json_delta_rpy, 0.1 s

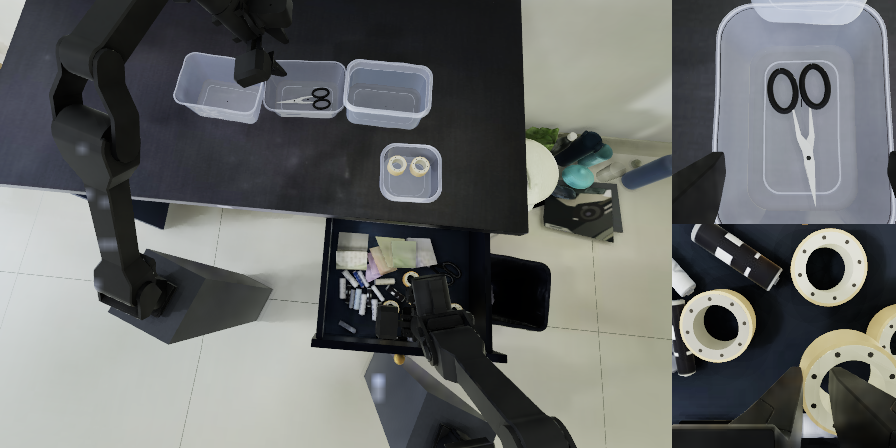R 186 -187 -78, 12 4 -99, 36 -93 0, 8. L 498 267 144, 24 -42 -88, -91 -41 -6, 63. Camera 148 -13 675, 20 10 -98, 44 -90 0

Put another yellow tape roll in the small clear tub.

{"right": {"position": {"x": 3.1, "y": 1.6, "z": 29.5}, "rotation": {"roll": 0.2, "pitch": -0.7, "yaw": 0.1}, "grip": 0.00}, "left": {"grip": 0.74}}
